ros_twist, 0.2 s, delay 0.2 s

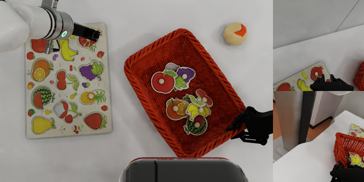R 174 -174 80, -20 72 -67, 81 51 31, 14. L 410 166 93, 22 -24 -95, -41 -90 13, 20. Camera 139 39 851, 17 2 -99, 1 -100 -2

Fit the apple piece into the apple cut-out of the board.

right_twist: {linear: {x: 0.000, y: 0.000, z: 0.000}, angular: {x: 0.00, y: 0.00, z: 0.00}}
right_gripper: {position: 0.010}
left_twist: {linear: {x: -0.039, y: -0.053, z: 0.044}, angular: {x: -0.09, y: 0.12, z: 0.68}}
left_gripper: {position: 0.020}
